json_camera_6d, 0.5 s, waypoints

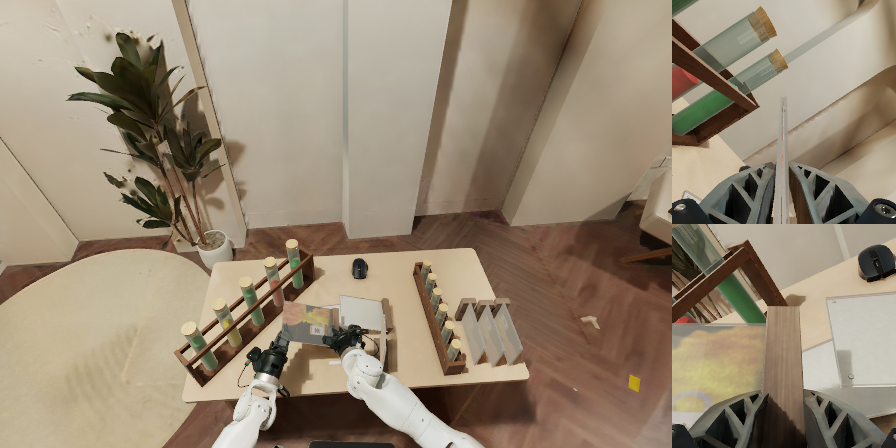R -2 352 1203, -32 -28 90, 88 26 39, 23. L -160 337 1138, 26 -73 63, 49 -46 -74, 7. Camera 1243, -2 -71 -71
{"right": {"position": [-0.002, 0.352, 1.203], "rotation": [0.346, -0.924, -0.163, 0.881, 0.261, 0.394], "gripper": 0.023}, "left": {"position": [-0.160, 0.337, 1.138], "rotation": [-0.833, -0.497, -0.242, 0.490, -0.461, -0.740], "gripper": 0.007}}

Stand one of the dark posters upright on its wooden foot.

{"right": {"position": [-0.025, 0.373, 1.216], "rotation": [0.609, -0.791, 0.068, 0.584, 0.505, 0.636], "gripper": 0.000}, "left": {"position": [-0.138, 0.317, 1.107], "rotation": [-0.544, -0.714, -0.440, 0.813, -0.321, -0.485], "gripper": 0.000}}
